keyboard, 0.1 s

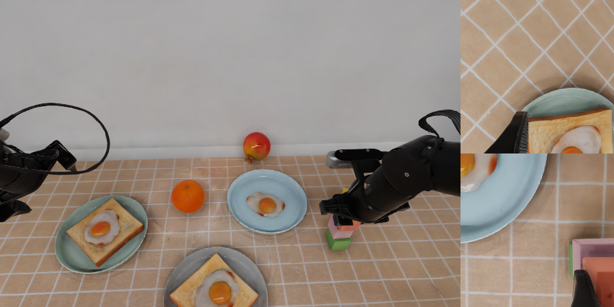R 224 450 311, -2 95 31, 100 -1 8, 32. L -339 408 350, -9 87 49, 67 -31 68, 96. Camera 544, 0 68 73, 100 -1 0

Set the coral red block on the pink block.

R> f2 x5
